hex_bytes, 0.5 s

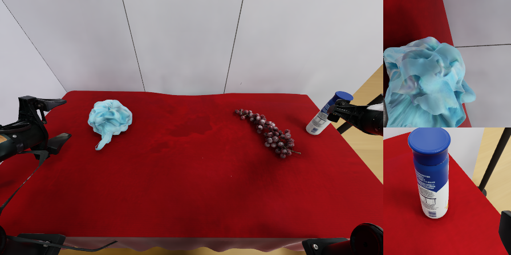R 438 273 295, 37 54 76, 90 1 -44, 99. L -359 305 302, 12 39 91, 20 -91 36, 99. Camera 455, 1 74 67, 100 -1 0

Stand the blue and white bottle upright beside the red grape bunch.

done
